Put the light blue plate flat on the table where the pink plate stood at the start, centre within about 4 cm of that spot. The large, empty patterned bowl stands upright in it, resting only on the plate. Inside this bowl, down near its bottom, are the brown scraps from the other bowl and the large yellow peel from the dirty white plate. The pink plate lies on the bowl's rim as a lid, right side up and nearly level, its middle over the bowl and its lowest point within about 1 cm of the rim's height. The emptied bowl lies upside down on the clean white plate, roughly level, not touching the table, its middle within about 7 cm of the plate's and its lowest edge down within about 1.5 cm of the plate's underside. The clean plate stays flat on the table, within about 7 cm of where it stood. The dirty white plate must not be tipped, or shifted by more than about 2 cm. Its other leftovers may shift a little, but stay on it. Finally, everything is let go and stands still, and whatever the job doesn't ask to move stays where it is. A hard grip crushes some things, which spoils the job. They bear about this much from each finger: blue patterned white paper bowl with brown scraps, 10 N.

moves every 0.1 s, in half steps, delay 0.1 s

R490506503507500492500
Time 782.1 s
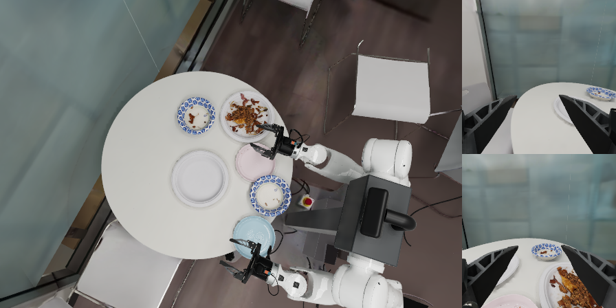C577 R521791339406494533533501594072e652780279 L493781225408504539539500592072e632772187

R482512505513500485500
R472512506519500481494
R466516506522500475494
R464514506524500472493
R464512506526498474495
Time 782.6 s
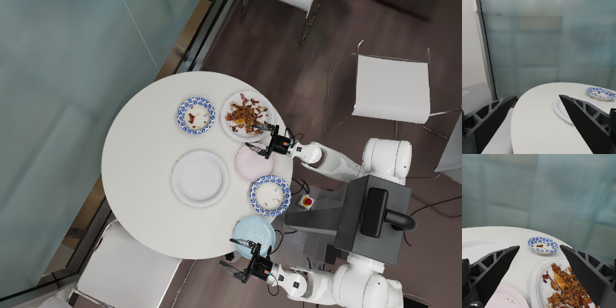C577 R515796341406509534531478592066e648783284 L493781225408504539539500592072e632772187

R462514506526498474494
R462518508524500474500
R464518506524500474494
R464518506524498472495
R462520504524498472493
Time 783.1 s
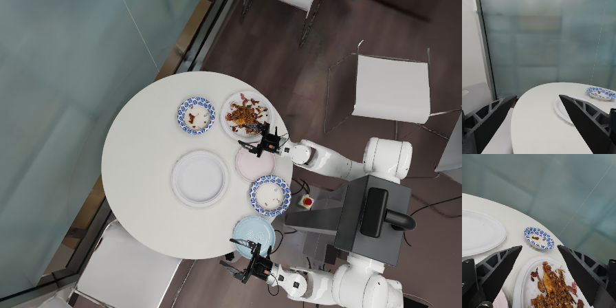C577 R507801344410524537522450584057e641787292 L493781225408504539539500592072e632772187

R462518504524498472495
R462520502524498472494
R462518504524498474500
R462520504524498472494
R462520504526500472495
